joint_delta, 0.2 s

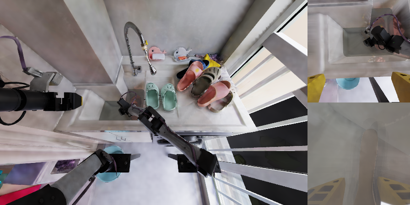R joints 52 185 146 -14 -6 19, 390 290 -204, 28 53 -80, 61 -74 -27, 43. L joints 41 71 77 -74 19 37, 232 357 249, 49 -1 -87, -1 -100 1, 94. Camera 53 -1 556, 49 0 -87, 0 -100 0

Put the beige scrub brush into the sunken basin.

R500488481501503502501 L500500500500500500501
